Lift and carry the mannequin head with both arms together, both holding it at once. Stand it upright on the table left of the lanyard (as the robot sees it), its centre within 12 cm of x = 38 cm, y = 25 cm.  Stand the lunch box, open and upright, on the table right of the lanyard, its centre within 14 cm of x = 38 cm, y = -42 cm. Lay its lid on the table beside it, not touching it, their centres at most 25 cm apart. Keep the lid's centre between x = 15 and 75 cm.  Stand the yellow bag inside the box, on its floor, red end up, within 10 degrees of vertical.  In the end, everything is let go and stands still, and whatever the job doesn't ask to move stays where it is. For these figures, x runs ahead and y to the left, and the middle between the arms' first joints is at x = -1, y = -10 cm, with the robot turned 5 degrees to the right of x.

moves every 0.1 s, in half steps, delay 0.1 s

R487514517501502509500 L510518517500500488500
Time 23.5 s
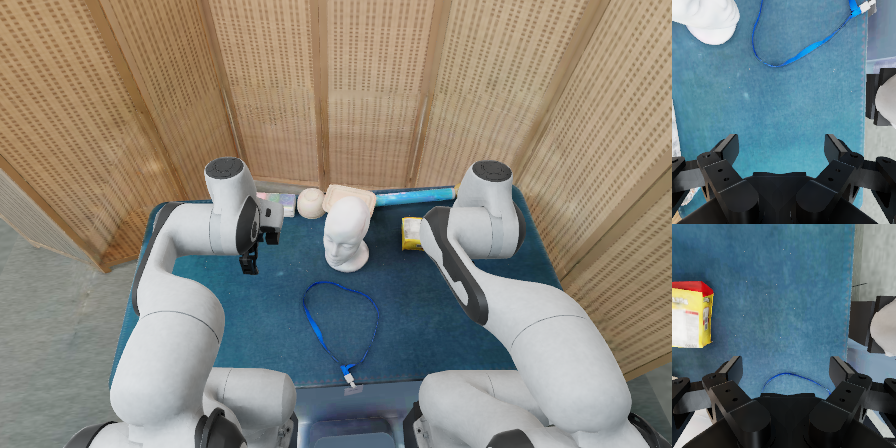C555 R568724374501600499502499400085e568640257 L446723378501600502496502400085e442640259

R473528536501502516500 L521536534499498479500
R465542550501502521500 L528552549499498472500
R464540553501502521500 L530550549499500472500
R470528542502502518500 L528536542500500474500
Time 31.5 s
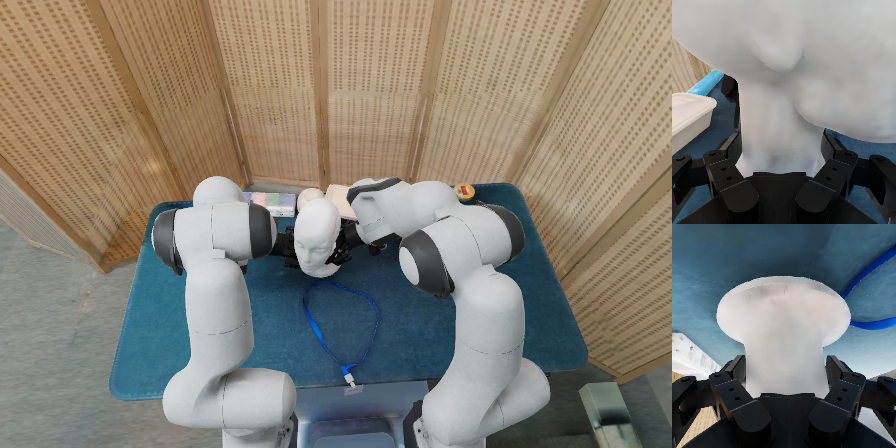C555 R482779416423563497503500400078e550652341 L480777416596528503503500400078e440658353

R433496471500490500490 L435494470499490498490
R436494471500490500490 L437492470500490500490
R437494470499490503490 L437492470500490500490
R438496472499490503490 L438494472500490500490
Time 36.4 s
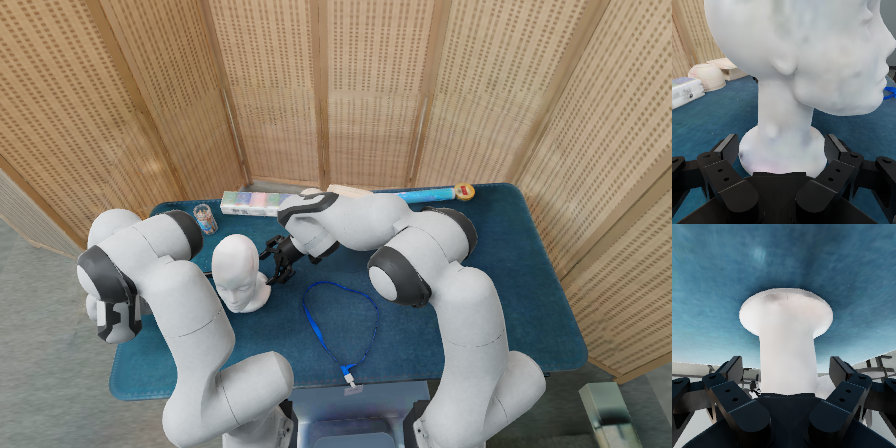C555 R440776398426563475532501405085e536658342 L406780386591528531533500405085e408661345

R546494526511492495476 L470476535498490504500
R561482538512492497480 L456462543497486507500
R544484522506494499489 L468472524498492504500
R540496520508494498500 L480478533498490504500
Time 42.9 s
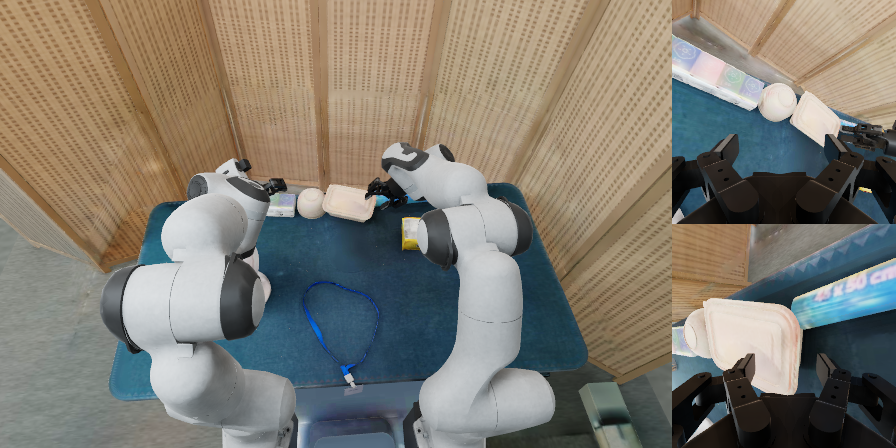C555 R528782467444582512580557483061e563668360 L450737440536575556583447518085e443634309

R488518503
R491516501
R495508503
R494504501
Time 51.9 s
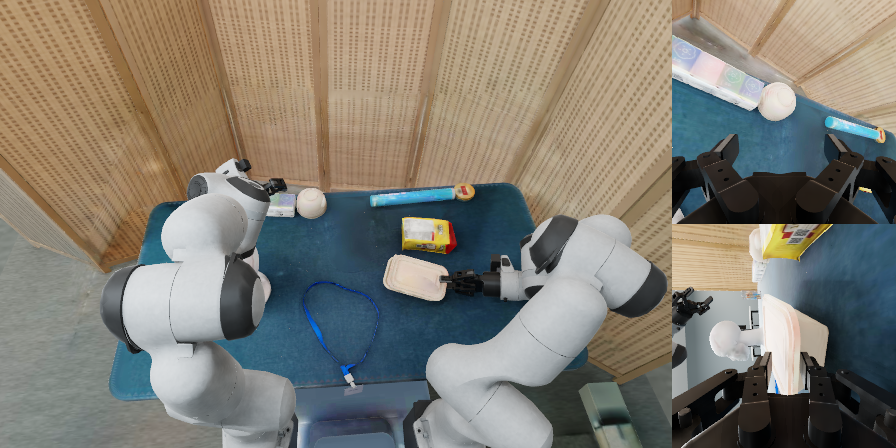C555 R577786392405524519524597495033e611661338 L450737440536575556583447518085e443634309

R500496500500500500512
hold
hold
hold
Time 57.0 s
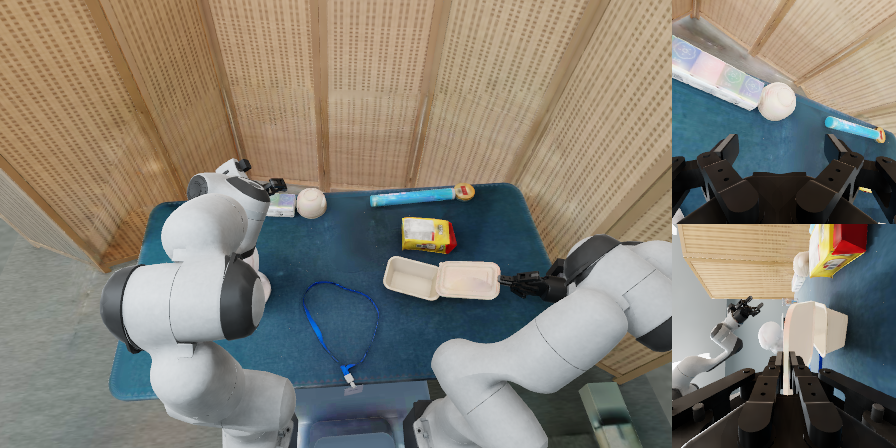C555 R614765382403504525504600499006e624665326 L450737440536575556583447518085e443634309

R549510489
R569510486
R552534485499500498494
R524560493499500494494
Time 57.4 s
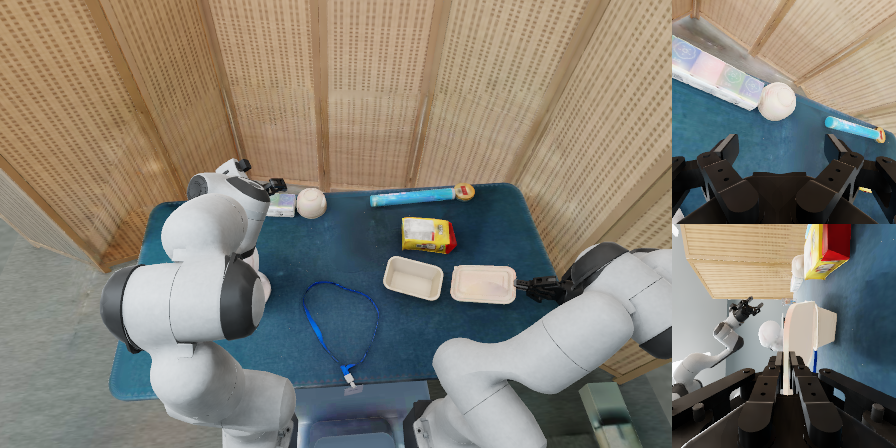C555 R625767379403504525504600499006e628670325 L450737440536575556583447518085e443634309

R501556502
R503550501496498490494
R512544497495500484494
R510536496496500486494
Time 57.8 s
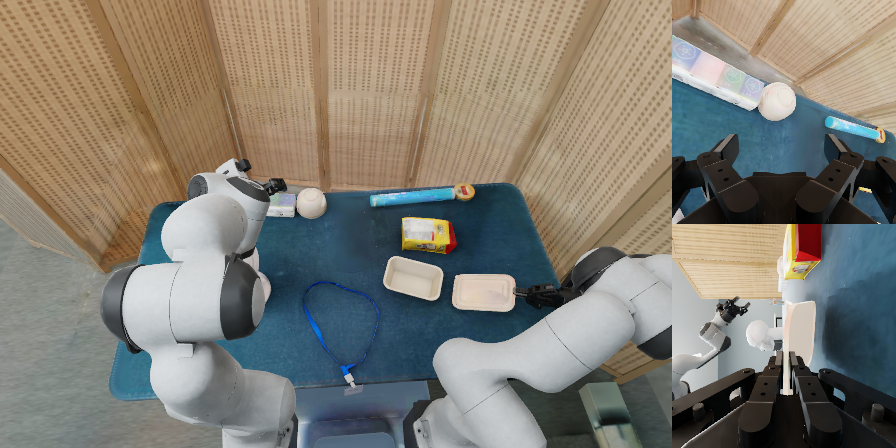C555 R627778379404511525510599497006e631675327 L450737440536575556583447518085e443634309

R503530498497500483494
R505538497495498477494
R502534499494498475494
R498520497496500486493
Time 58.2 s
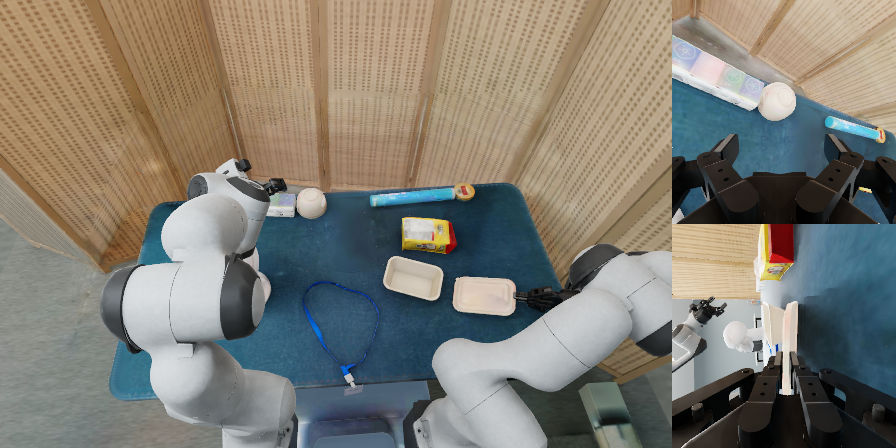C555 R629785378406523524523597494007e630674328 L450737440536575556583447518085e443634309

R501520497497500488493
R502520496497500488493
R503522498496500486493
R501518497496500486492
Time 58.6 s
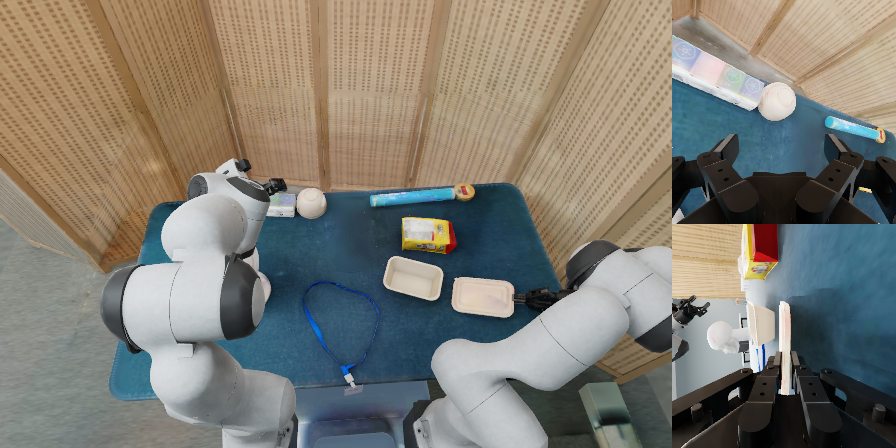C555 R630788378408532523531595492008e628671329 L450737440536575556583447518085e443634309

R502520496496500486492
R502520496496500486492
R501512497496500490491
R499506498500500496515
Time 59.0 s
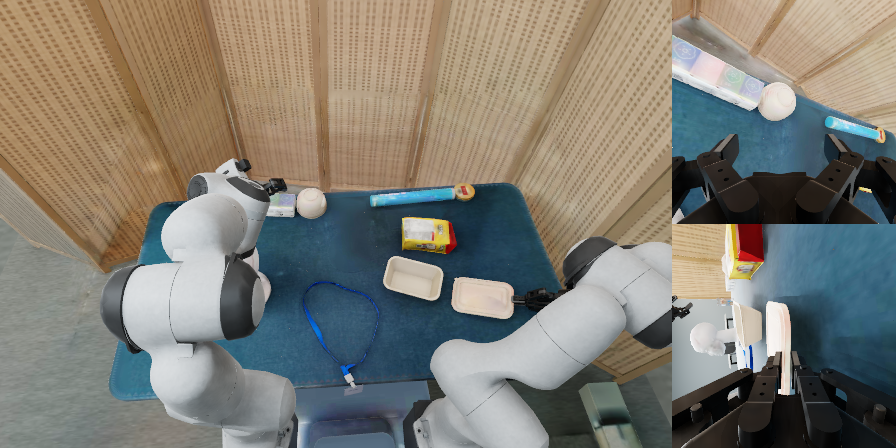C555 R630791378411539523538592490009e626669329 L450737440536575556583447518085e443634309

R499504498499500498515
R499504498499500498514
R499502498500500500506
hold
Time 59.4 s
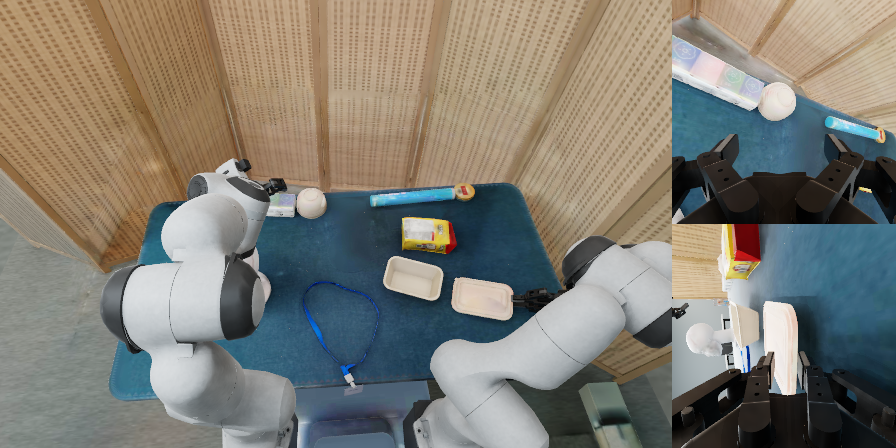C555 R630791378411541523539591490024e625669329 L450737440536575556583447518085e443634309

hold
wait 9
R523494495499498498500 L527508502494496499460
R545490489500498496500 L556516503492492498460
R541466491498498489500 L574522506490490499460
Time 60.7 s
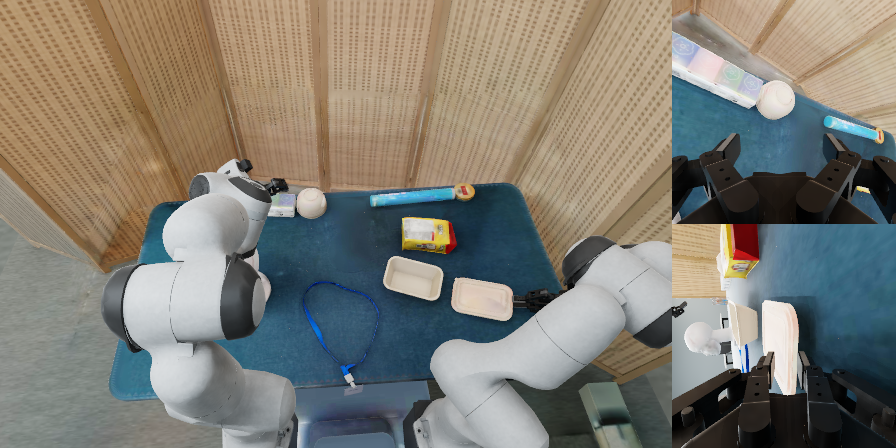C555 R633791377412542522541591490024e625668329 L453738440536576555582446520078e444634310

R517448494497496483500 L569522505492490498460
R498438501495494480500 L561520505492490498460
R495458503496496486500 L541512505494494499460
R491474512497498488500 L545514505494494499460
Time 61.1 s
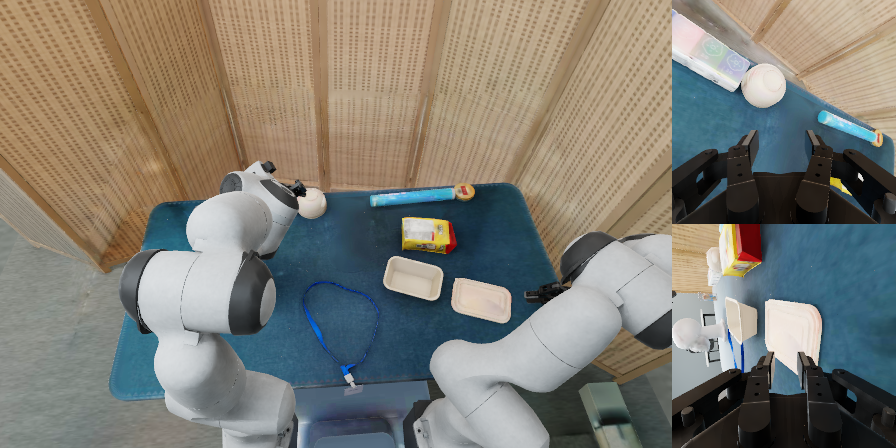C555 R637781377417552519551585490024e619660326 L467742441534578552579447529043e447635314

R488478522497498483500 L553518505493492497461
R478460537495494477500 L570522504492490498470
R482466528497496483500 L553514505496492500479
R481494530497498488476 L543512504494492499488
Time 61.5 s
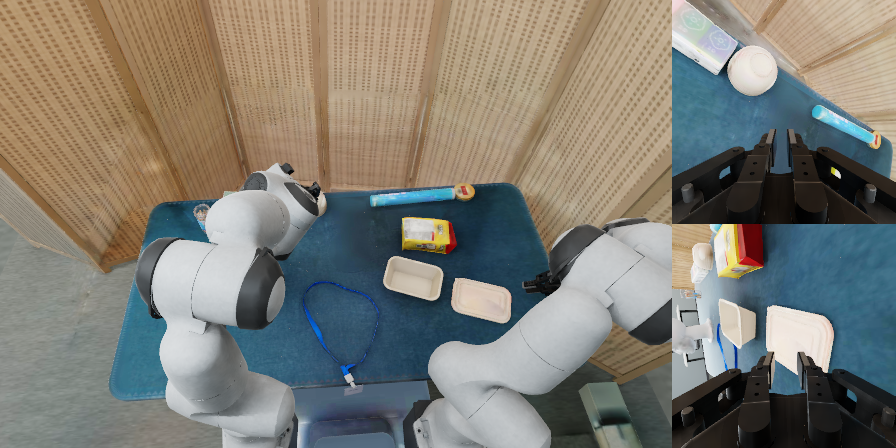C555 R635774382423562515561578490024e611653325 L479746441533580550577447536008e450636318

R477510540498500489476 L550514505493492497500
R464502564496498486480 L573522504492492498500
R471494548496498490489 L549516507494492499500
R478496537499498491500 L541514505494492499500
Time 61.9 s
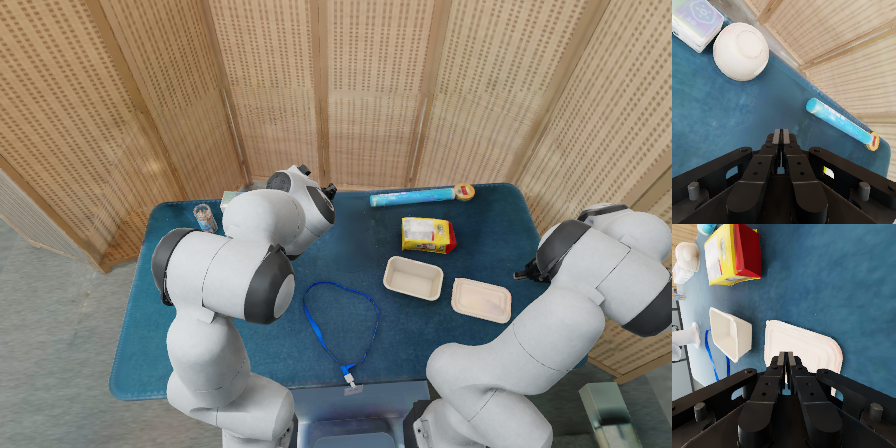C555 R629775392429569513568573490002e606651327 L491750442531582548574447542001e454638323

R482502539498500489500 L550514505493492497499
R467502560498498485500 L575520503492492498499
R470498547498498489500 L549516507494492499499
R478498537499498491499 L540512508494492499499
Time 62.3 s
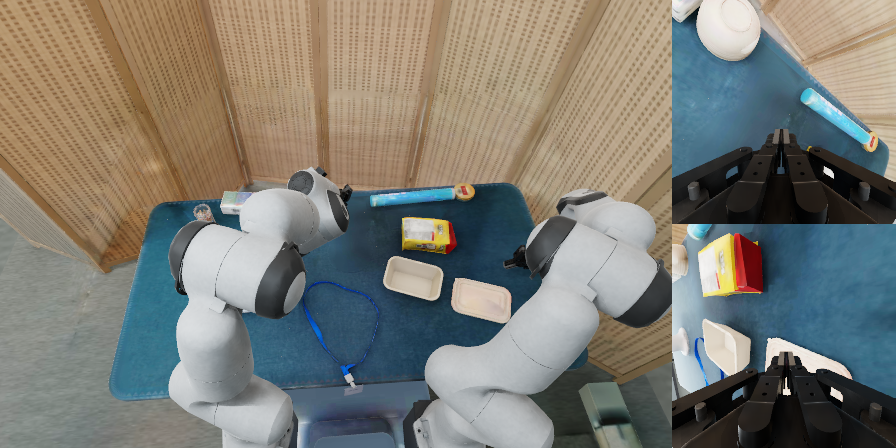C555 R624775402434575511574567490002e602650330 L502753442531584545570448549001e458640327

R484500538498498489499 L550514505493492497499
R468498559496498486499 L575520503492492498499
R471498548496498490499 L551516506494494499499
R480500540499498491499 L540514508494494499499
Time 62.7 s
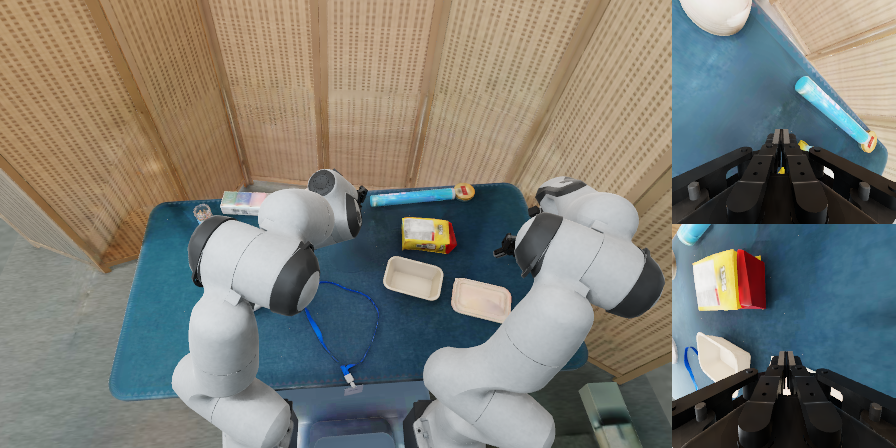C555 R619775411440580508579561491002e598650332 L514757443530586542566450555001e464643330

R484502543498498489499 L550518505493492497499
R468502562498498485499 L572526503493492497499
R472502546498498489499 L551520504497494499499
R482502539496498490499 L534526505498496501499
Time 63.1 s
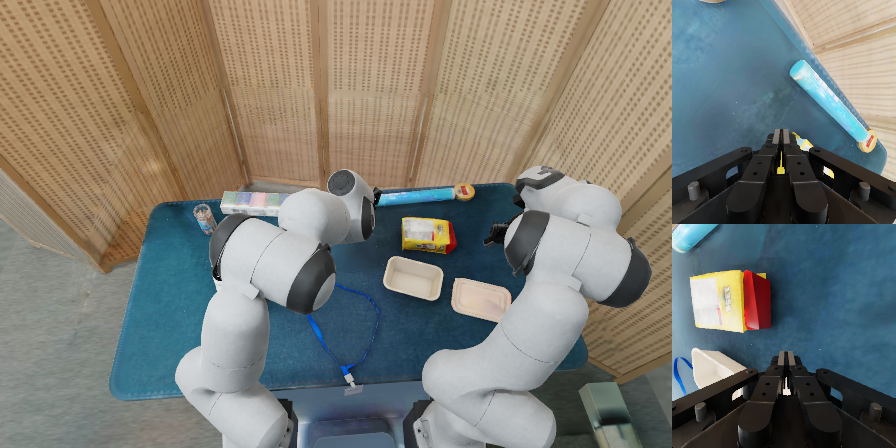C555 R613775421447584507584554492002e595650336 L525761443529587540563451561001e470647333

R487500541496498490499 L533534503497496499499
R475498555497498488499 L547544500
R473500545498498489499 L540534504499496498499
R493502519 L518512503
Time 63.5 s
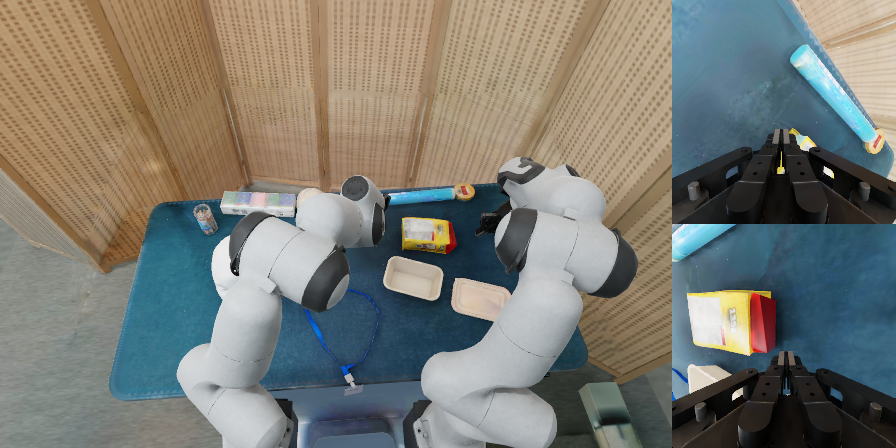C555 R609775430453588504588547492002e593652339 L533769443529588539561452563001e476652336

R499500514 L513510502
R493500516498500497499 L512518500
R486498520 L516522499
R490498518500500496499 L514516501
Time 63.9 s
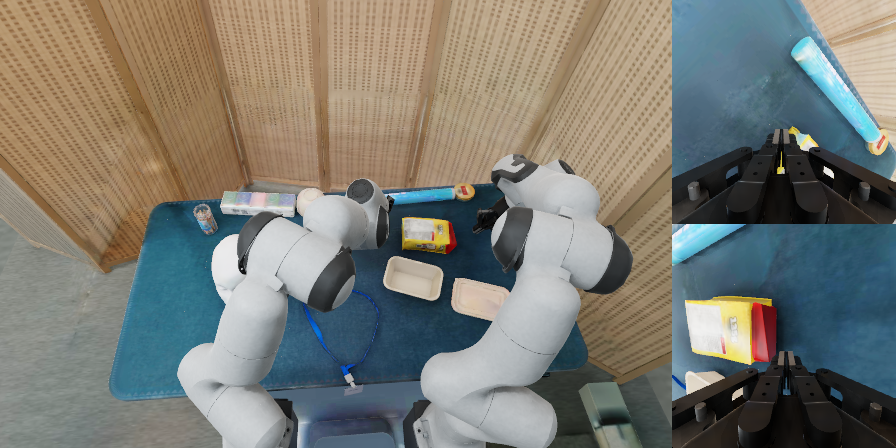C555 R607775433455589504589545492002e592653341 L535772443528588539561453564001e479655338

R496500512 L512510500
R499502510501500497499 L510510501
R494500513 L510512501
R492500514498500497499 L510512501
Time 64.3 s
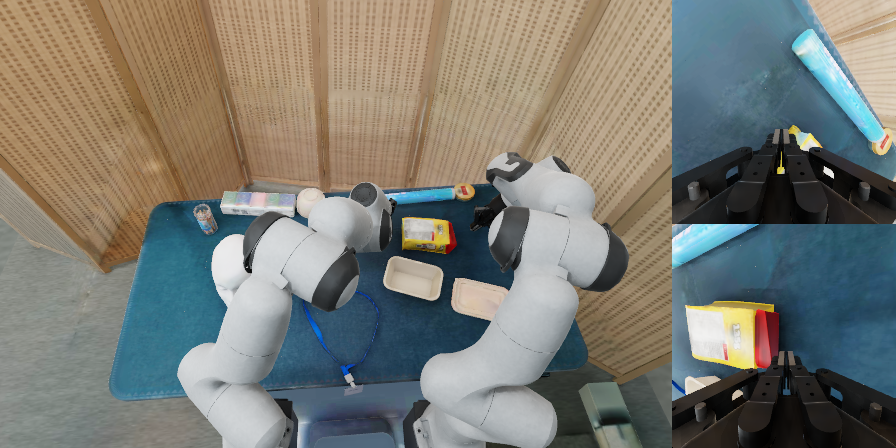C555 R606775435457590504590544493002e591654342 L537775443528588539561452564001e480657339

R495500510 L509508499
R499500506 L506502501
hold
hold
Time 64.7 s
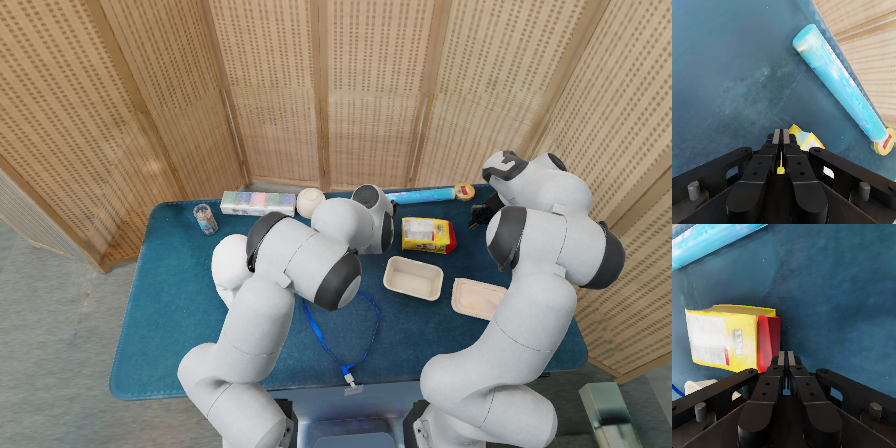C555 R605776437458591503590542493002e591654343 L538777443528588539561452563001e481658340

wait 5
R491528501 L513520499
R483558503 L524540497
R486550504 L521536499
R486544504 L518532503
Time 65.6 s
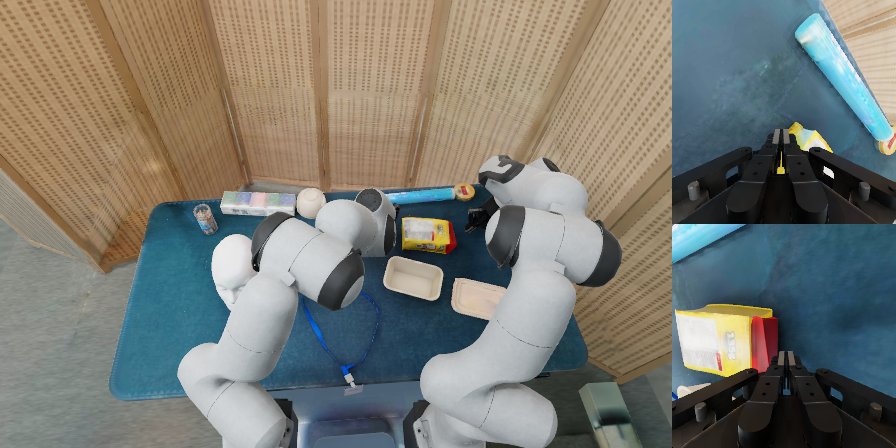C555 R604783437458591502590542492002e592657346 L541781443528588539561452564001e483661341

R483542503 L522530501
R482552502 L525536499
R479540504 L526528500
R477510505 L524510501
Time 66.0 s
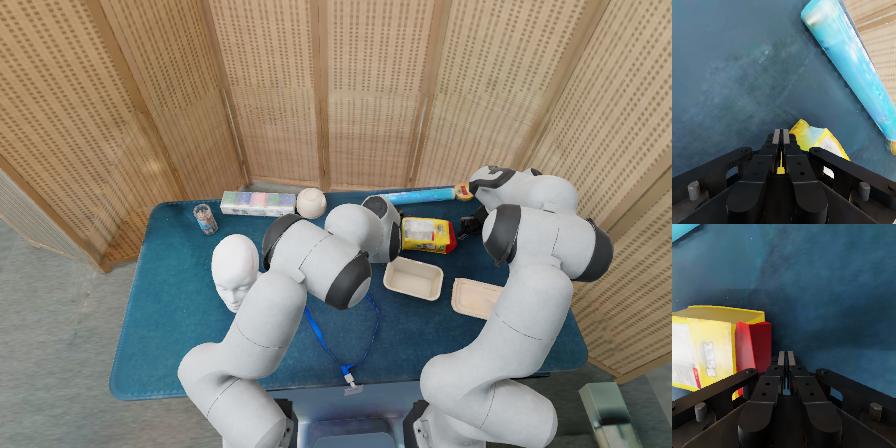C555 R600792437458591502590542492002e592661349 L545788443529588539560452564001e487666344

R470498504 L528502499
R467502499 L527504498
R474484500501500494499 L513502499
R474466500500500493499 L504502500
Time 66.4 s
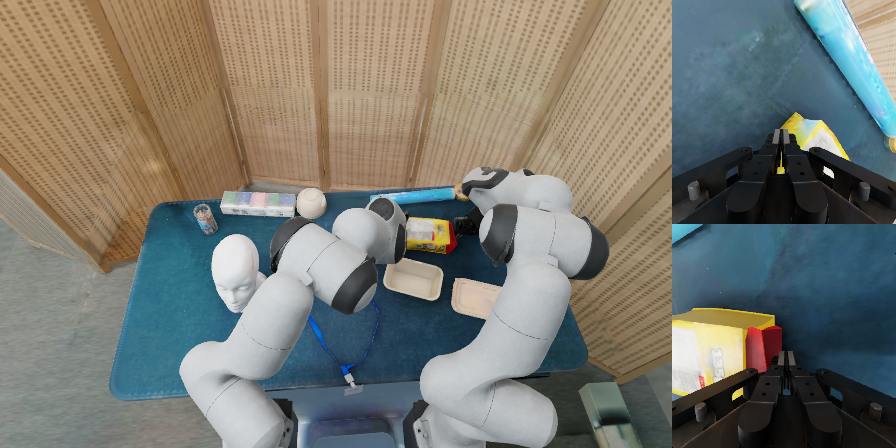C555 R596793438459591503591542493002e590660350 L549789443528587539560452564001e490668343

R468450498499498491499 L499504498
R468448498499500491499 L500504496
R463444497498500489499 L496504493
R455440499497500488499 L491506494
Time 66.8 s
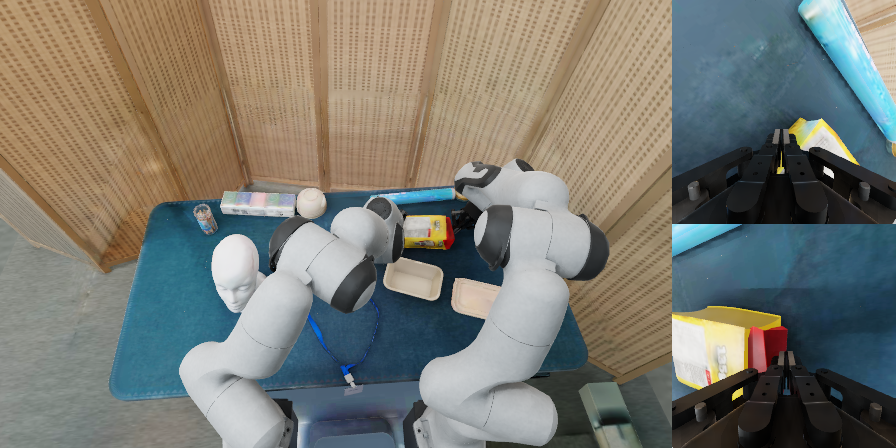C555 R593784439465594503594535493002e586655345 L547790444528588539560452564001e489668344

R458450500498500489499 L494504494
R452454499498500489499 L497504495
R450456498498500489499 L498506492
R448456499498500489499 L494506494
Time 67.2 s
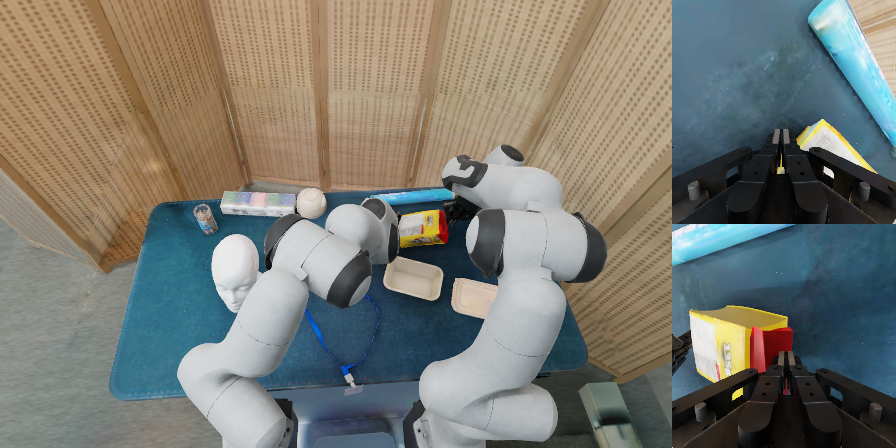C555 R587773439474597502596526493002e580649340 L543791444528588539560452564001e487668346

R441460499498500489499 L494508494
R442468498499500487499 L497508495
R443472500500500488499 L496510498
R434474500500502488499 L494508499
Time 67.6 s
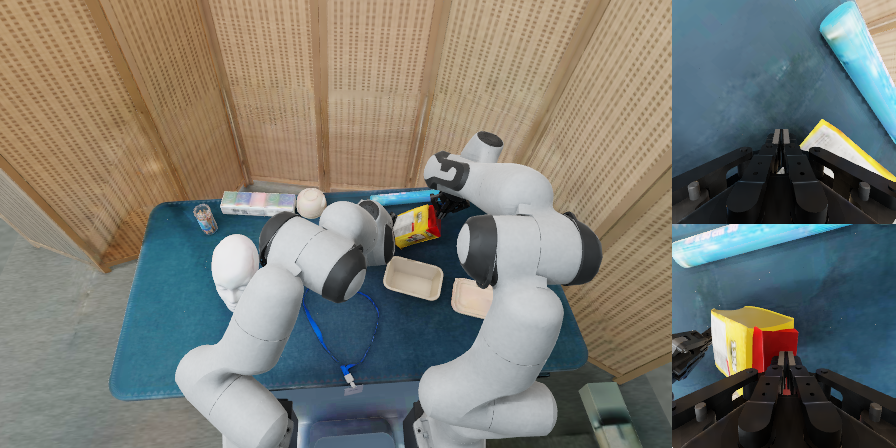C555 R576764440483599501598517493002e574645336 L539794444528588539560452564001e484668348

R436484499497502488499 L494502499
R441486499497500488499 L493500497
R433490501498500489499 L492498498
R433496501498500489499 L492492498
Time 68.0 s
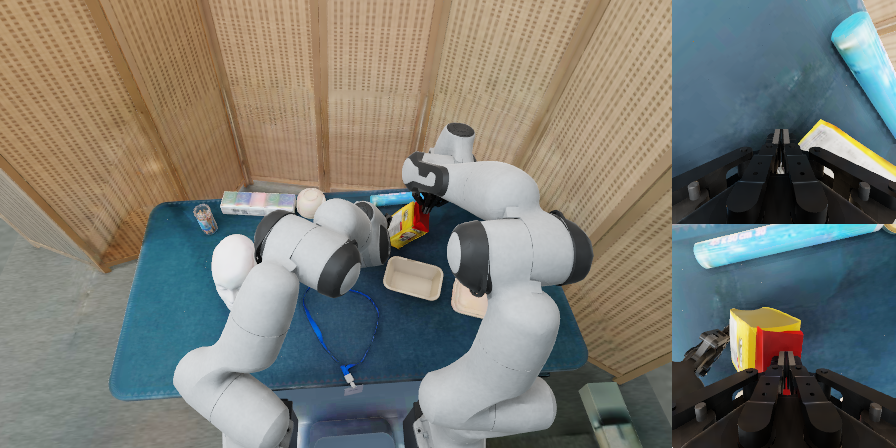C555 R565759441492600501599508493002e569644334 L535796444528588539560453564001e481668350

R437498501498500489499 L492492498
R434504500499500494499 L483492499
R440510502499500494499 L477490500
R449504501 L452486499
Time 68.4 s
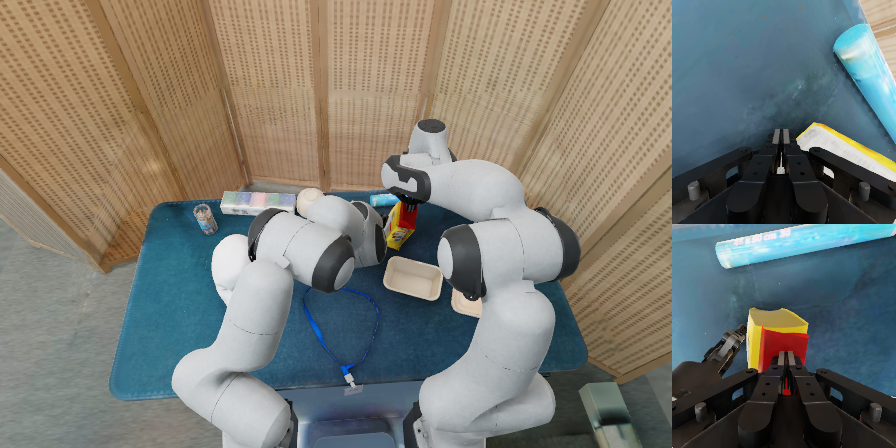C555 R553757442499600500600501493002e565644334 L532795444528588539560452564001e478667351

R458494497 L435480498
R485484498 L435468493
R497476499 L443462491
R499472498500502500499 L444458490
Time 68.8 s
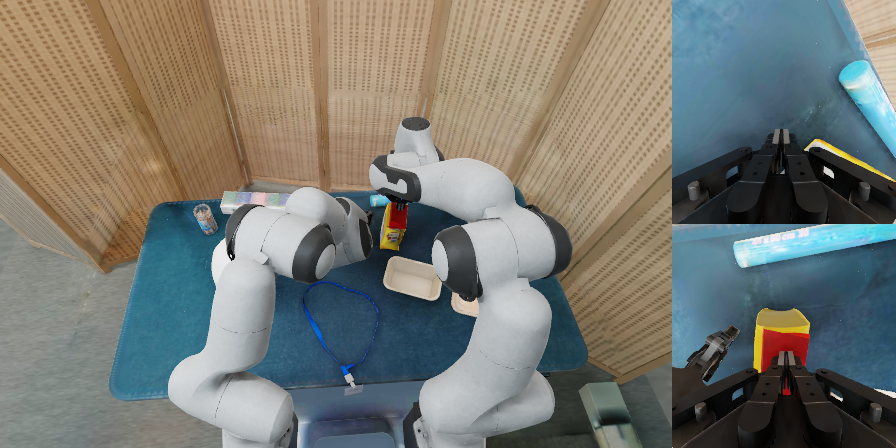C555 R546755442501600500600499493002e563644334 L519790445528587539560452564001e469662352

R498484497 L464474491
R496494498501502502540 L463476492498502501540
R493498497501502502540 L458470493498502501540
R492496498501502502540 L439456493498500501540
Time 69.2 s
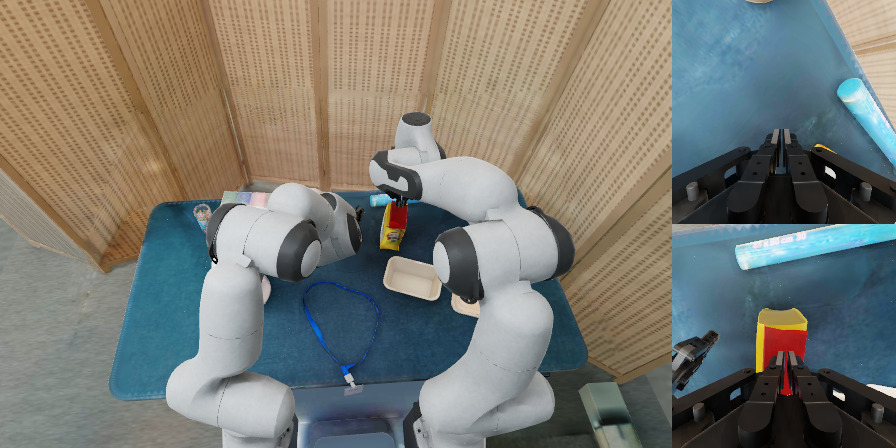C555 R546752442500600500600499491009e563644333 L511784444528588539560452564008e462656348

R494496499500502500540 L458470493498502501540
R494496499500502500540 L466476490500502500540
R496494498500502500540 L460474492500500500540
R494494499500502500540 L435458493500500500540
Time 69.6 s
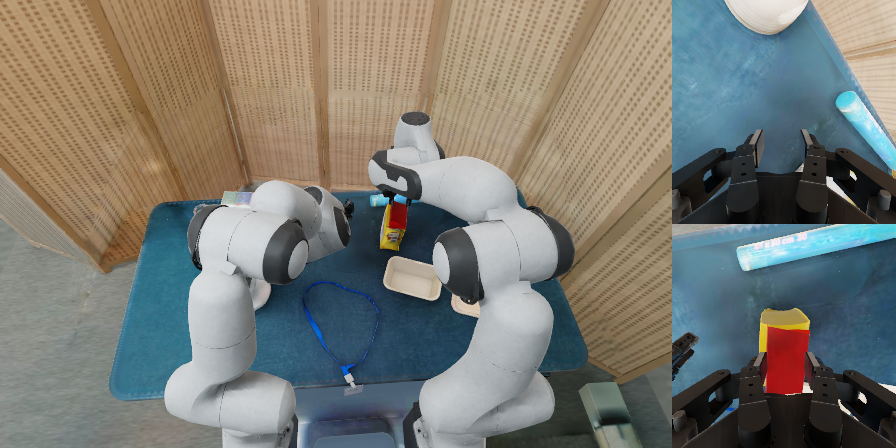C555 R545752442500600500599500490042e563644333 L501777443528588539561452564041e457650344

R496496498500500500539 L460470492497502499540
R496496498500500500530 L469476491499502498531
R496496498500502500522 L464476491500500500523
R494494499500502500514 L449466494500500500515
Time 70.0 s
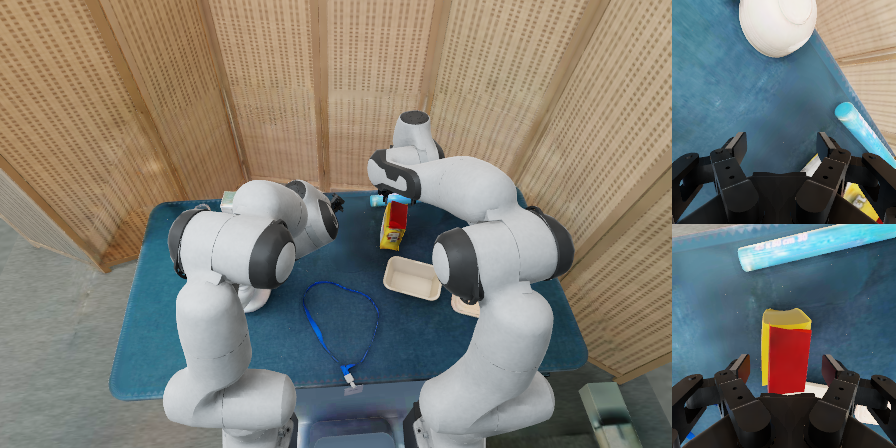C555 R544751442500600500599500489075e563643333 L492771443528588539561452564074e452646338

R494494499500500500506 L463472492498502501507
R496496498 L482488494
R498498497 L485492495
R498498497 L481488495
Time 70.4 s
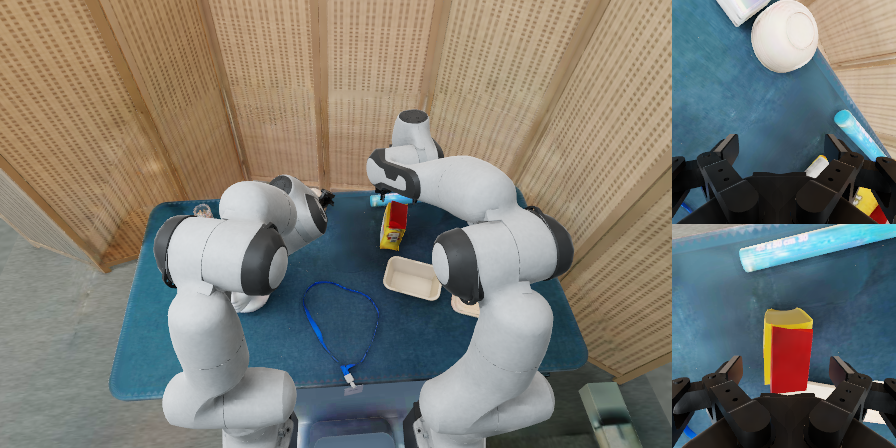C555 R543750443500600500599500488085e563643333 L485766442528588539561452564085e449643334

L479486496
R499498498 L482490494
R498498501500502500500 L490494495
L490492495
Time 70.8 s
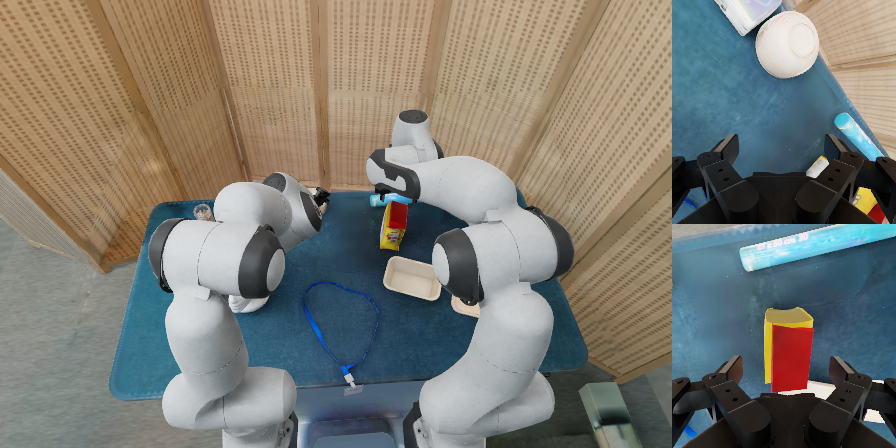C555 R543750442500600500599500488085e563643333 L482763442528588539561453564085e448642332

L488492496
L486492497
R500500500 L491496496
L497498495
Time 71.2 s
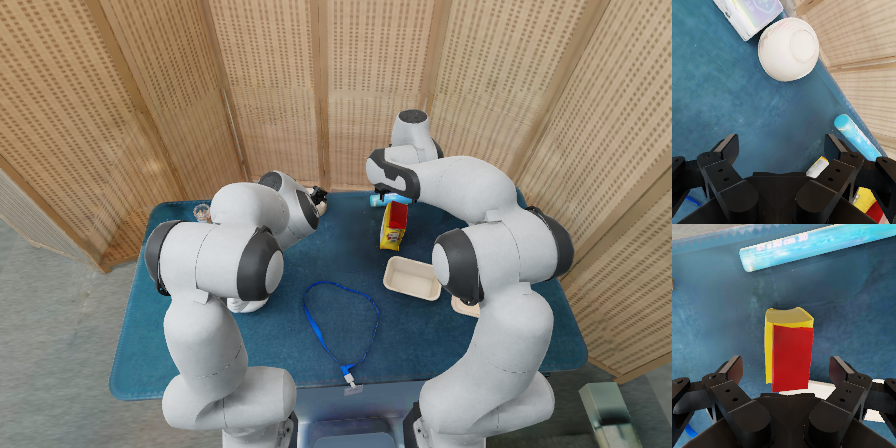C555 R543750442500600500599500487085e563643333 L479762442528588539561453564085e448641330

L500500496
hold
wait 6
R501524494500504500500
R502548492500508500500
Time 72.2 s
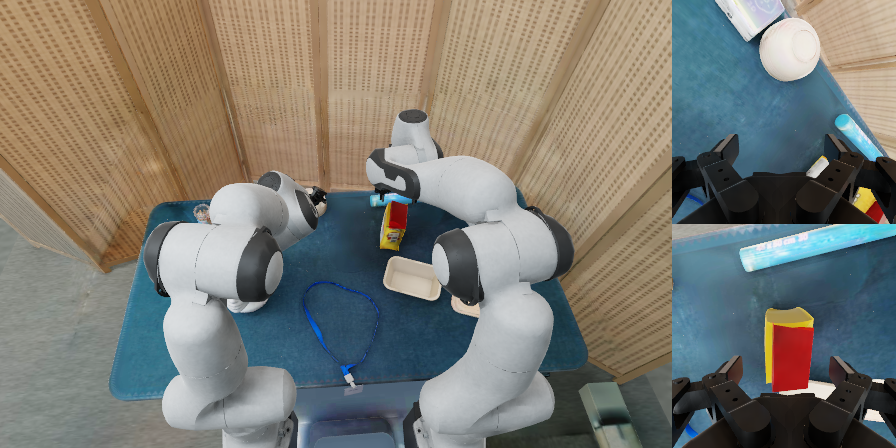C555 R543750442500600500599500487085e563644333 L479762441528588538561453563085e448641330

R501562494501506502500
R500552500
R501534502
R500520500
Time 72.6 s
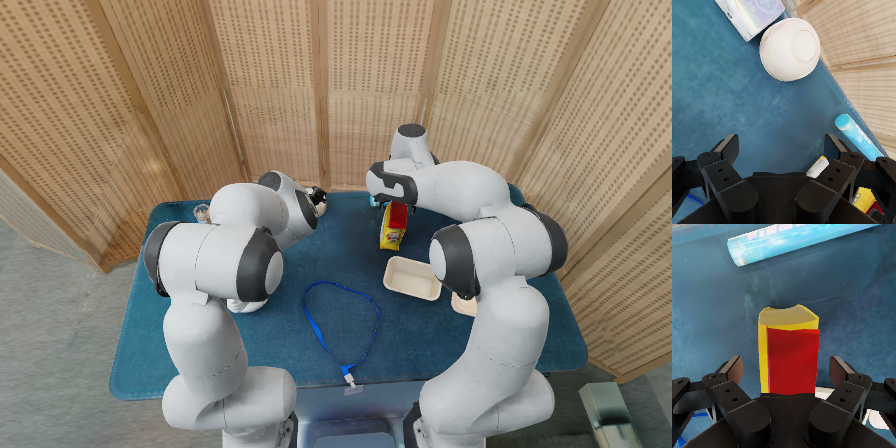C555 R543761441500600499599500484085e562645336 L479762441528588538561453563085e448641330

R500518500
R500518500
R500520500
R501518502
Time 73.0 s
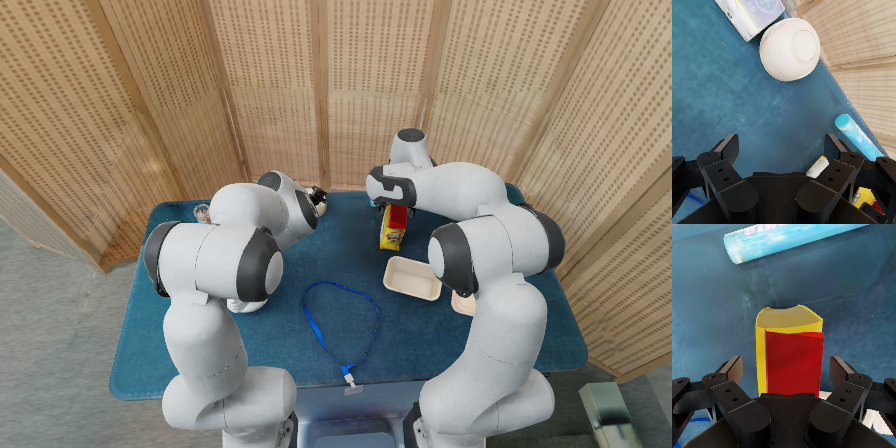C555 R543765441500600499599500484085e562646338 L479762441528588538561453563085e448641330

R501514502
R501514502
R500516500
R500512500
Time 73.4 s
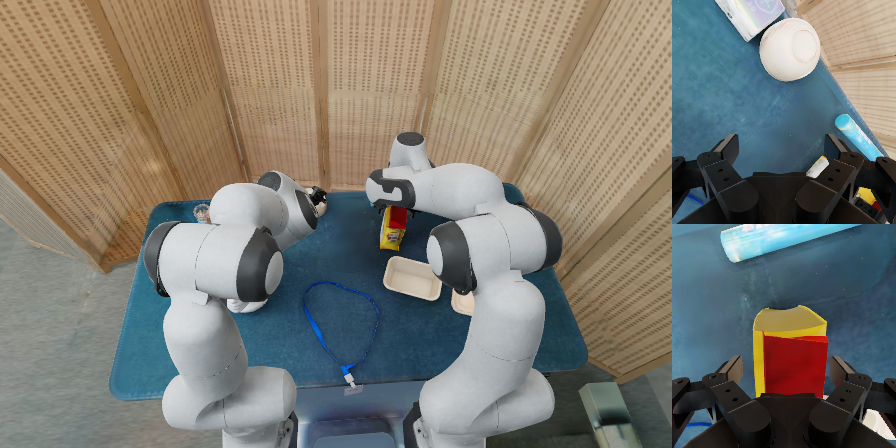C555 R543768441500600499599500484085e562647339 L479762441528588538561453563085e448641330

R500504500502500499460
R500500500502500499460
R500500500500500500460
R502500499500500500460
